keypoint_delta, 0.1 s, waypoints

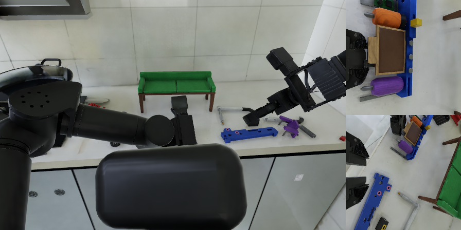R 253 390 572, -36 77 53, 82 0 57, 19. L 15 546 622, -8 75 66, 99 -2 14, 0. Camera 562, 0 55 83, 100 0 0

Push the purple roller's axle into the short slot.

R500501499495499500503500504 L502494486496502498496502498
